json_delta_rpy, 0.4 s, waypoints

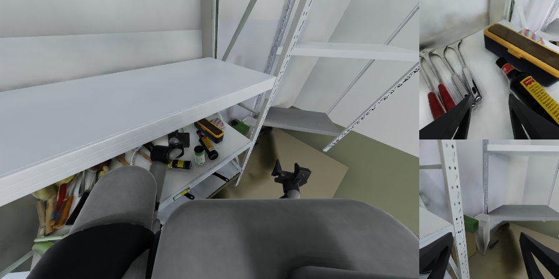R 369 -308 122, 96 -26 8, -26 -97 0, 78. L 532 192 152, 88 -13 -45, -12 -99 4, 43. Base. Camera 65 59 597, 70 -1 -72, -1 -100 0

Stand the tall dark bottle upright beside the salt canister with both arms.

{"right": {"position": {"x": 99.1, "y": 99.0, "z": -5.0}, "rotation": {"roll": 8.6, "pitch": 18.3, "yaw": 18.9}, "grip": 0.88}, "left": {"position": {"x": 39.1, "y": -21.9, "z": -25.3}, "rotation": {"roll": -10.4, "pitch": 13.1, "yaw": 2.7}}, "base": {"forward": 0.0, "left": 0.2, "turn_left": 0.0}}
